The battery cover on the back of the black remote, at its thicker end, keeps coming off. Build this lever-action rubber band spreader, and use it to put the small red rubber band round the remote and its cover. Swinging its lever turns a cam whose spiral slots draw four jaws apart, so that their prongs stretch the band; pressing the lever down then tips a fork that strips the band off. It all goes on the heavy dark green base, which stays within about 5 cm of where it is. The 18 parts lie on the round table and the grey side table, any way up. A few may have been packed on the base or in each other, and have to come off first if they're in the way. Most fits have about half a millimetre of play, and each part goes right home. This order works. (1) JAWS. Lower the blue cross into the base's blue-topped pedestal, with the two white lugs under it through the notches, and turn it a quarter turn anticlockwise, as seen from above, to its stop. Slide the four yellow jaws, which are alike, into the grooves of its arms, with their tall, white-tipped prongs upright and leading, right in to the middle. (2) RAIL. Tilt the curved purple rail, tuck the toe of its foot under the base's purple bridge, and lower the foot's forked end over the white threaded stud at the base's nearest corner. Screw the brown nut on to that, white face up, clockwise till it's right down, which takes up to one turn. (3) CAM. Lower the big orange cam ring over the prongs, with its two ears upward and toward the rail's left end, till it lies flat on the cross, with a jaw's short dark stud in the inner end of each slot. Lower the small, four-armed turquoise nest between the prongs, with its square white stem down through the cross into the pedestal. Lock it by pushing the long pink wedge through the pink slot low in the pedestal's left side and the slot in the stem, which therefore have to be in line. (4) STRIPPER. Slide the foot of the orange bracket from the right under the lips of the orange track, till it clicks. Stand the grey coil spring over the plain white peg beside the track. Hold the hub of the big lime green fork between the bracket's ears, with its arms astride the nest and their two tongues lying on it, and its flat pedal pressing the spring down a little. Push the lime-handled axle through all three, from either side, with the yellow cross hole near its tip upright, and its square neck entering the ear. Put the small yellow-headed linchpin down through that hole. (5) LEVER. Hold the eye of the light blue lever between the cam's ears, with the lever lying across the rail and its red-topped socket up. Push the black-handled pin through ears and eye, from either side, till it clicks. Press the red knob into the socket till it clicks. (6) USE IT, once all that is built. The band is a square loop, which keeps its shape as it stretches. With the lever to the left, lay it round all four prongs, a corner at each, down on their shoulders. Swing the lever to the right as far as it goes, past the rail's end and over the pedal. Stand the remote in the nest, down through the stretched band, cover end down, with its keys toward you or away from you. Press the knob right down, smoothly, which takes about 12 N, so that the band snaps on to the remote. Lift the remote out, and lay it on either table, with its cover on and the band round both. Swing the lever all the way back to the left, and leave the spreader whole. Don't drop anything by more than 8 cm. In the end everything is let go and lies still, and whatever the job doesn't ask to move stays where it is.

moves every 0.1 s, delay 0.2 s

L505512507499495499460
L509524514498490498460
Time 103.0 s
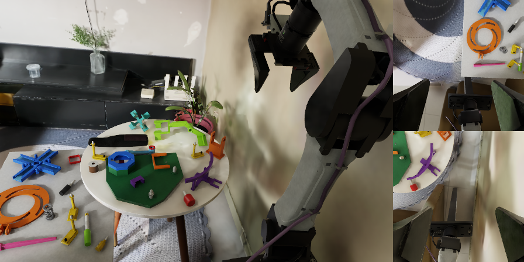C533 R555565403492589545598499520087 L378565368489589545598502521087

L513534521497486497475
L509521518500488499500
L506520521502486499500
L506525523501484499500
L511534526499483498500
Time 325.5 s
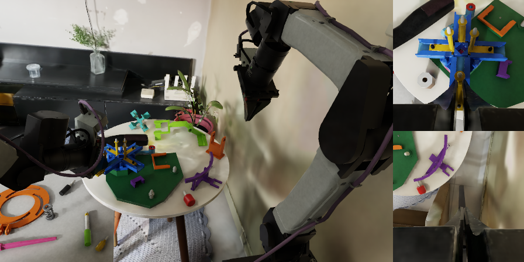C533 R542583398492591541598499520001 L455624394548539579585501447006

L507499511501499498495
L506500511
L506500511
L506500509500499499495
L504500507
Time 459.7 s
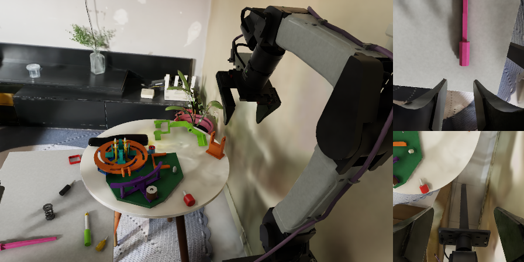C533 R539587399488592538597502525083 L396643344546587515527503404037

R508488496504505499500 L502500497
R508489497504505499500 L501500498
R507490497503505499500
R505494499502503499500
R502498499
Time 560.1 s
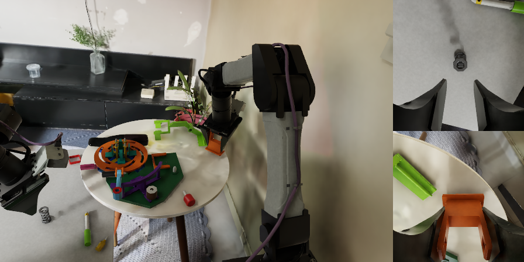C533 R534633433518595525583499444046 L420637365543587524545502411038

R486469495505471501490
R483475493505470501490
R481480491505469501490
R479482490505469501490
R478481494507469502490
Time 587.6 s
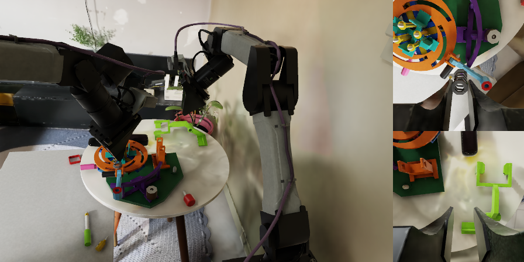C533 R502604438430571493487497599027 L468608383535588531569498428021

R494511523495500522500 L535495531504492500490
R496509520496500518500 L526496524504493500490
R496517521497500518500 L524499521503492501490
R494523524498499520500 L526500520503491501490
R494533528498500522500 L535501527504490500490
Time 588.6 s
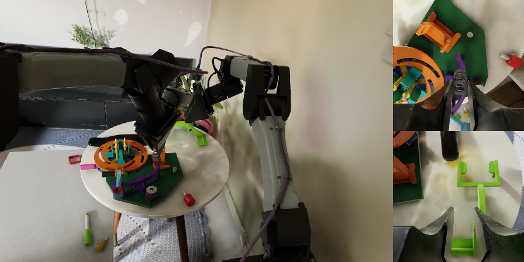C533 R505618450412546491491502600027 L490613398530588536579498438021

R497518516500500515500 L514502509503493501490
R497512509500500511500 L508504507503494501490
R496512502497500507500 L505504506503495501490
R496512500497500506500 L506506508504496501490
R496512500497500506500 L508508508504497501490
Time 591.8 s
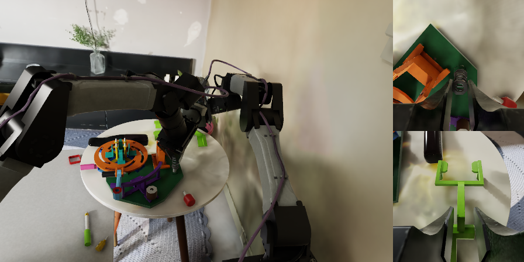C533 R504627457404529492491499600027 L502626405525586544585502448021

L498495498
L500490500
L500489500
L500489500
L500490500
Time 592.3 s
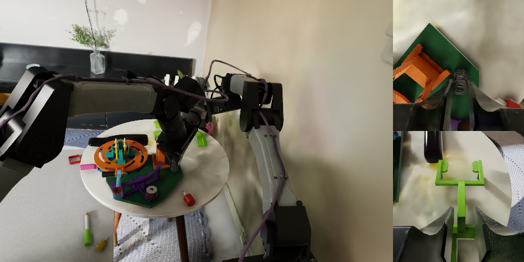C533 R504627457405529492491499600027 L501628405524586544584504446021

L500494499
hold
L499503499
L499504499
L499504499
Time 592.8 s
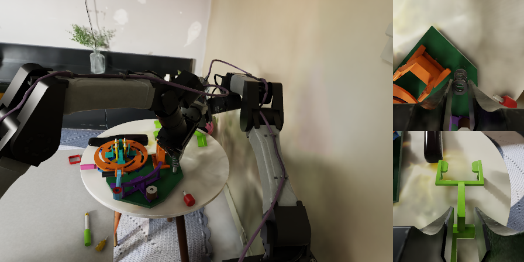C533 R504626457405529492491499600027 L502624405526585546584503446021

L499503499
L499503499
L499503499
L499503499
L499503499
L499503499
L499503499
L499503499
L499503499
L499503499
L499503499
L499503499
L499503499
L499503499
L499502499
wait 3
L500502500
L500503500
L500505501
L501504501
L502504502
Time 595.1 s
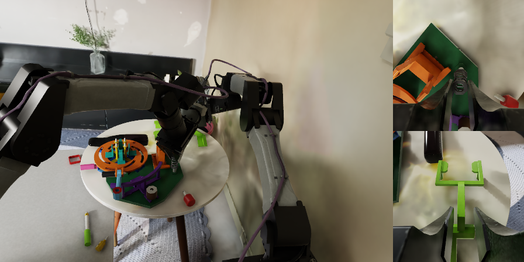C533 R504626457405529492491499600027 L501625404525586545584504446021

L502505502
L502507502
L501509502
L501508501
L501509501
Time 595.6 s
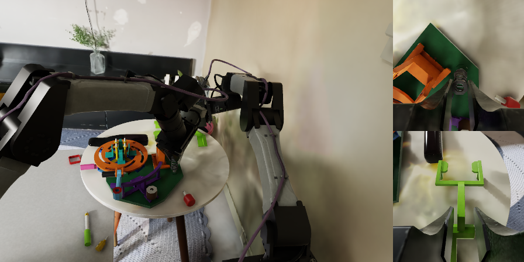C533 R504626457405529492491499600027 L501627404525586545584504446021

L500511501
L500509500
L500508501
L500505501
L500504501
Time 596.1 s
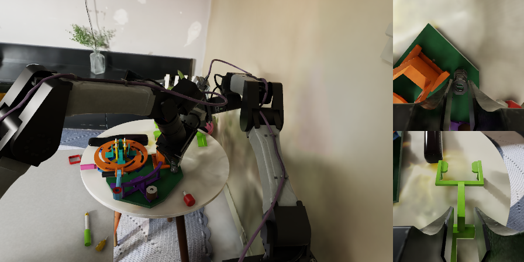C533 R504626457405529492491499600027 L501629404526585545584504446021

L500504500
L500504500
L500504500
L500503500
L500503500
L500502500
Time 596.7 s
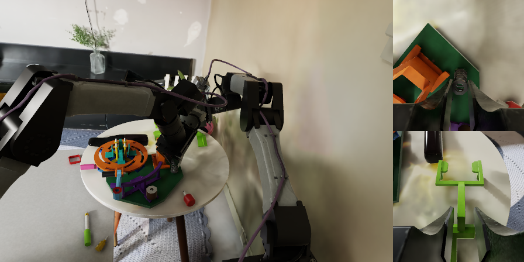C533 R504626457405529492491499600027 L501629404526585545584504446021

L500502500
L500502500
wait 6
L500502500499500500514
L500501500499500500509
L500502500499500500508
L501501500
hold
L501497501
L501496501
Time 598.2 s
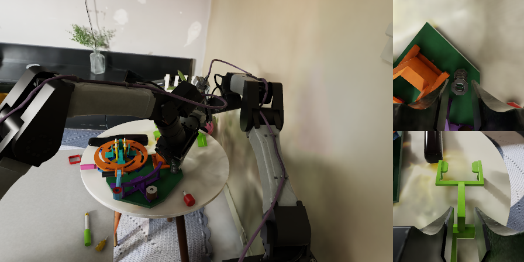C533 R504626457405529492491499600027 L501631404525586545584504446030

L501495502
L502495503
L502495503
L501497502
hold
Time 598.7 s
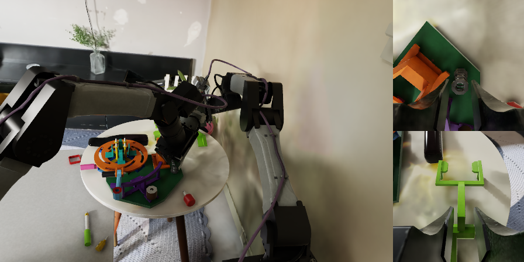C533 R504626457405529492491499600027 L501630404525586545584504446030

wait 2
R493502499 L496488493
R486504497 L492476486
R482503498501500501500 L489462483500497500500
R481497504504500501500 L488447481500494500500
R479499505504500501500 L490434483500492498500
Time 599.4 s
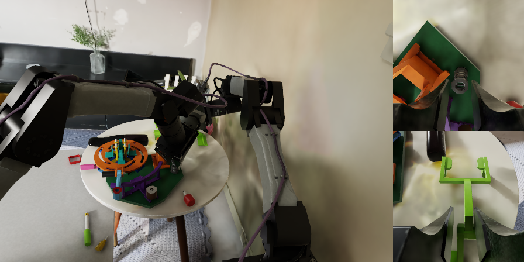C533 R504628455405528492492504600027 L500630403524587544584504446030

R483498506505500501500 L494442488502493498500
R483497505505500501500 L487448481502490499500
R483498505505500501500 L478457471501486500500
R481499504504500501500 L473459464500483501500
R483498504504500501500 L468467460501482501493
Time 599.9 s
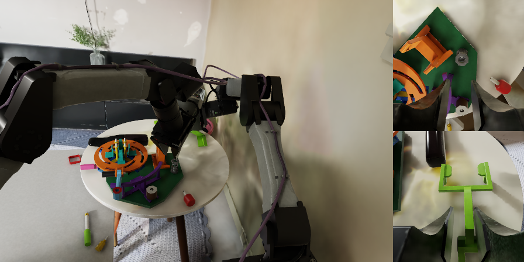C533 R501629454404528492493504600027 L498618400522588543587502451030

R486497505504500501500 L467476460502481501493
R490496506505500501500 L464485459502481502495
R492495506505500500500 L473487471503484501500
R493495505505499500500 L473487472504484500500
R493495504505499500500 L471487470505483500500
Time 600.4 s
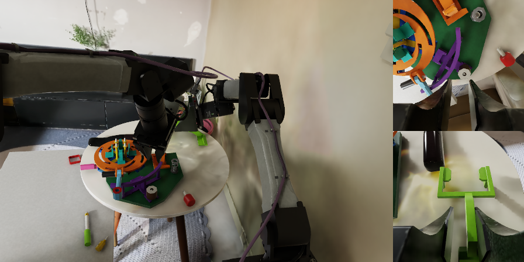C533 R498630454404527493494505600027 L487611385510590543595503470024

R494495504504499500500 L466488464505482500500
R495495504504499500500 L475485473506485499500
R497495503 L474486473507485499500
R499495504 L470489471508484500500
R500495504 L464492463507482502500
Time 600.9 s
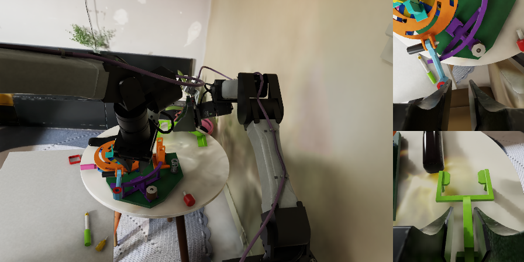C533 R496631454404528493493503600027 L478610373502589545599504487024

R500495503 L471490472508485501500
R500498501 L470492473508485501500
L466498471508483501500
L461502464508482502500
L467499472508485502500
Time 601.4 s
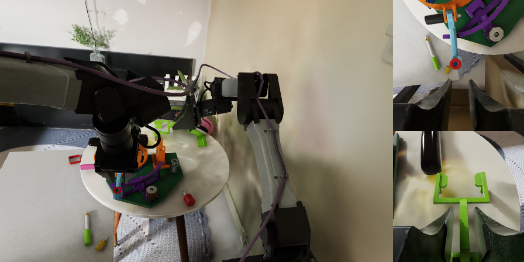C533 R496629456404528493493501600027 L470609362494587549600504504024

L471508478508487501500
L472519482508487502500
L471530480508487502500
L481520488509490500500
L489521496510493497500
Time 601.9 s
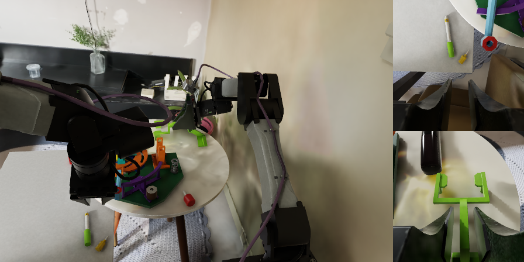C533 R496629456404528493493501600027 L459616351484585550598508519024

L494524502510494496500
L494532501509495497500
L496527501508497498500
L497526502508498498500
L497524503507498499500
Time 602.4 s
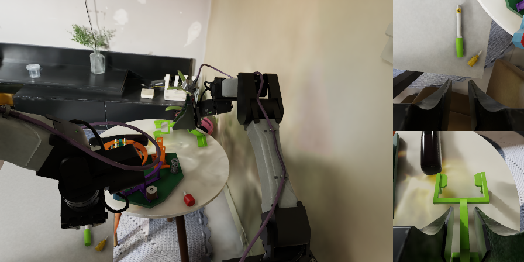C533 R496629456404528493493501600027 L455628347480583552596506527024

L495523503507498500500
L495519502506498501500
L494516502506499501500
L494513501505499501500
L492511501505499501500
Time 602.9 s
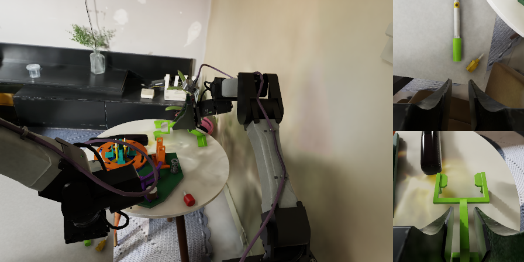C533 R496629456404528493493501600027 L456637347480582553596504529024

L492510501505499502500
L491510500505499502500
L491511500505500503500
L490509499504500503500
L490505500504500503500
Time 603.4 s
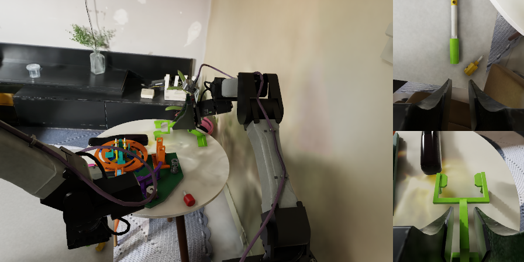C533 R496629456404528493493501600027 L457641347481582554595502530024

L491502500504500503500
L490502500504500503500
L489502500504500503500
L489502499504500503500
L491500499503500503500
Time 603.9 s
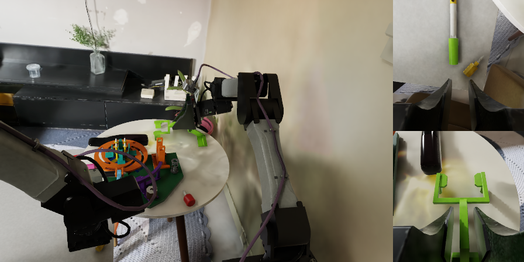C533 R496629456404528493493501600027 L457643347481582555595501530024

L496498501
L499497502
L499498501
hold
hold
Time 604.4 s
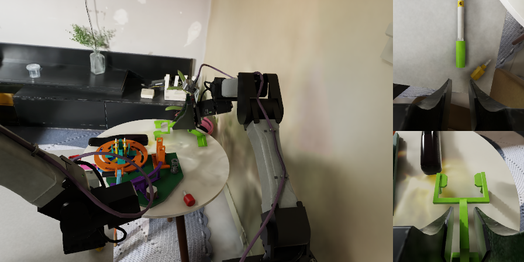C533 R496629456404528493493501600027 L454643347479579557595504530024

L501498500
L501498500
L501498500
hold
hold
hold
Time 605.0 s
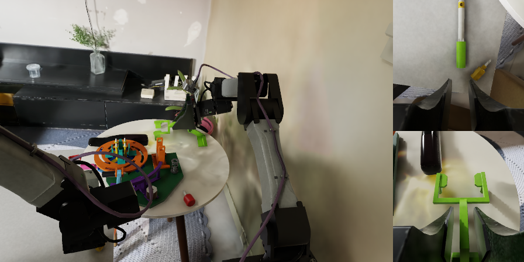C533 R496629456404528493493501600027 L454643347479579557595503530024

hold
R500500500500500500473 L498505504
R500500500500500500473 L496510508
R500500500500500500487 L496510508
R500500500500500500491 L496511510
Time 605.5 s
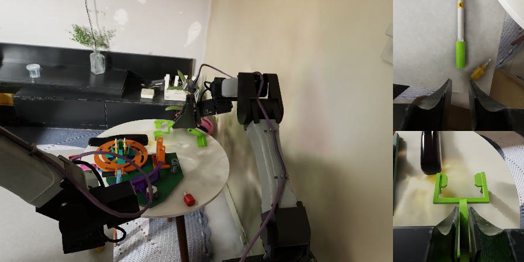C533 R496629456404528493493501600012 L454643347480579558595503530023

R500500500500500500491 L497513510
R500500500500500500491 L496515509
L495514506498501503500
L495514505498501503500
L496514505498501502500
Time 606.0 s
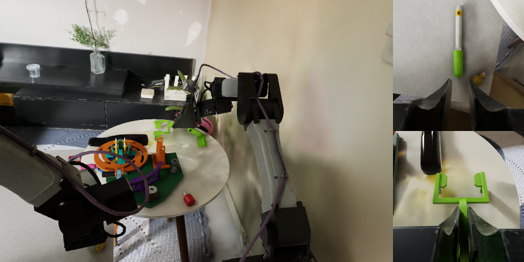C533 R496629456404528493493501600010 L454645351481579559595500531023

L494515506497501503500
L494516506497501503500
L495514505497501503500
L496512503497501502500
L496511501497501502500
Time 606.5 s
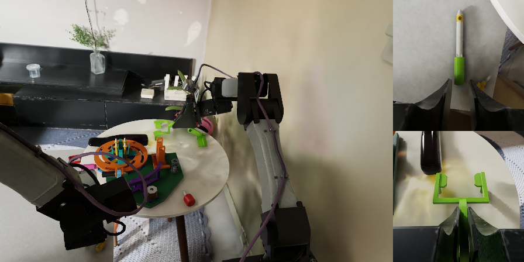C533 R496629456404528493493501600010 L453647353480578559595501531023

L496510500497501502500
L496510499497501502500
L496509499497501503500
L496509499497501503500
L497508499497501502500
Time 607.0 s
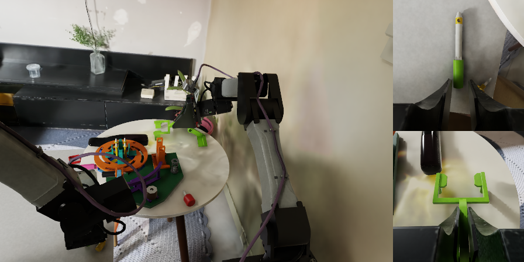C533 R496629456404528493493501600010 L453648353481578559595500531023

L499505499
L501502499
hold
hold
hold
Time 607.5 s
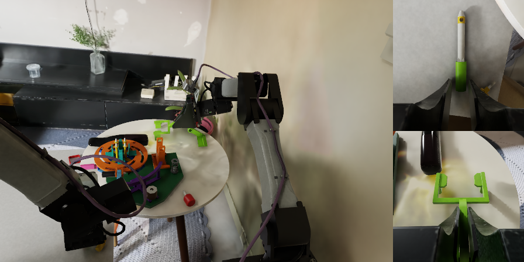C533 R496629456404528493493501600010 L452650353479579558595503530023

L500501500500500500477
L500500500500500500477
L499500499500500501488
L499500499500500501488
L499500499500500501488
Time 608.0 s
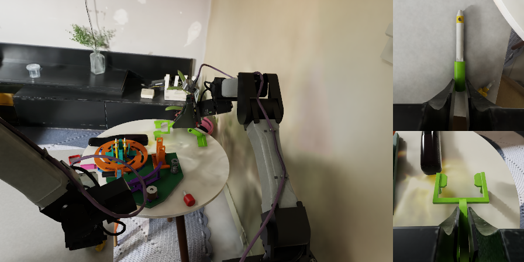C533 R496629456404528493493501600010 L452650353480579558595502530013

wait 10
R504488494 L499486500
R508475488 L499472499
R502457479 L499453499
R493444472500498500491 L503435502502500496490
R482443463499496501491 L504424504503500495490
R472451455497495501491 L498424501501500497490
R468469449493494501491 L494435497
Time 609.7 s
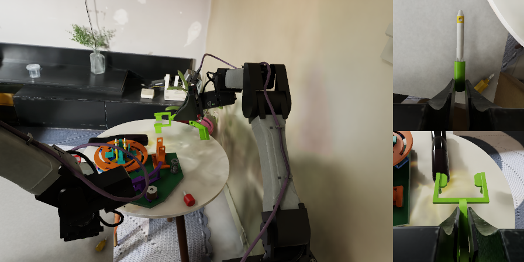C533 R496616451404528494493496600010 L451639353478579557595504530013

R470479453493495501491 L491443495
R476482462496496502491 L490449495
R486487477497498501491 L493461497
R487485477499498502491 L495473499
R486484471499497502491 L497484499
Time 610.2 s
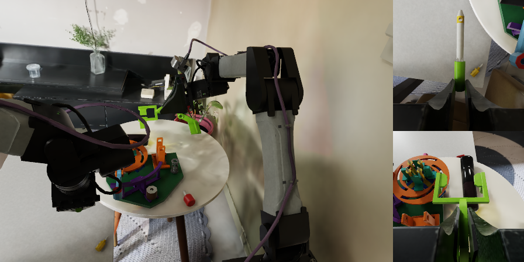C533 R485603434405527486485500599010 L451618353478579557595504530013

R483483461498496502491 L499486501502501497490
R485484472499496502491 L502486502502501495490
R486487471499496503491 L504486503503501495490
R489493471498497503491 L504488503502500495490
R490497466497497502491 L504492502502500496490
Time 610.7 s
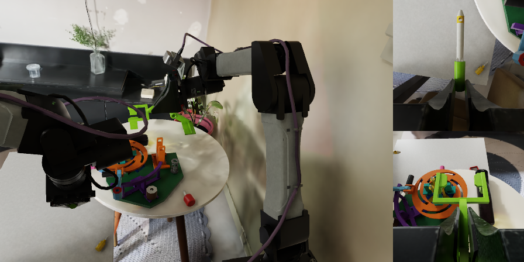C533 R480597423405525482481499598010 L449616352477580556595506530013

R488493470499496502491 L503496502
R489498480500497503491 L502499500
R492506488 L502500501
R494513492 L502500501
R494512494
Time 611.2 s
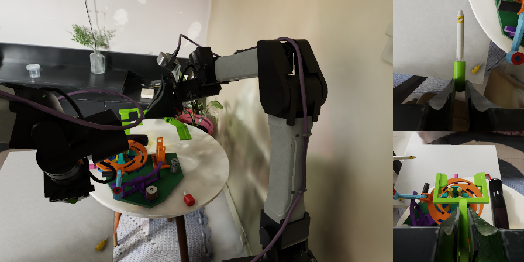C533 R477596412405523478477500597010 L449613352479579557595503530013

R494509495
R494508495
R495508495
R495508495
R495507496
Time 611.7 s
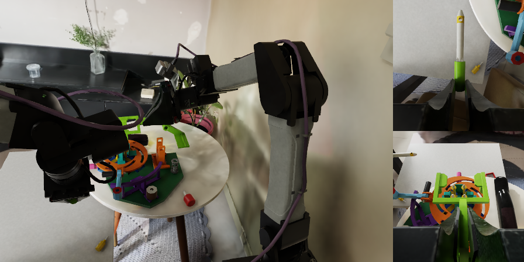C533 R476600410405522477477501597010 L449613352479579557595503530013

R496504497
R496502498
R497502498
R497502497
R498503497
